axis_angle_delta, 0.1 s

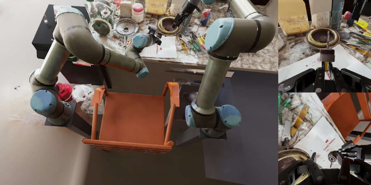R 627 -223 179, -21 40 -89, -70 58 42, 60. L 590 -106 80, 68 -38 -63, -50 -87 -1, 12. Camera -258 -27 984, 41 2 -91, 7 -100 1

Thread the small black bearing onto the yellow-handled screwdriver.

right position: 0.2 -3.8 1.9; rotation: -1.00 0.05 -0.07 10.5
left position: -0.9 0.0 0.3; rotation: 0.49 0.87 0.00 17.3; gripper: 0.0
